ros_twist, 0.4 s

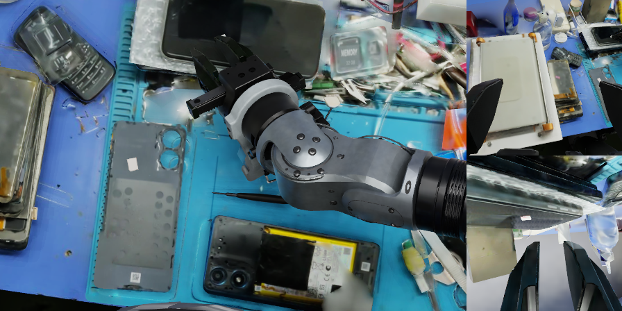R 314 12 80, 65 48 -59, -49 86 16, 19. L 150 288 272, 77 -27 -58, -32 -95 2, 82. Camera 147 -5 860, 9 -1 -100, 2 -100 1

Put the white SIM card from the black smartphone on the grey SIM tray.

right_twist: {linear: {x: -0.011, y: 0.054, z: 0.028}, angular: {x: 0.61, y: 0.49, z: -0.19}}
right_gripper: {position: 0.019}
left_twist: {linear: {x: 0.000, y: 0.000, z: 0.000}, angular: {x: 0.00, y: 0.00, z: 0.00}}
left_gripper: {position: 0.082}
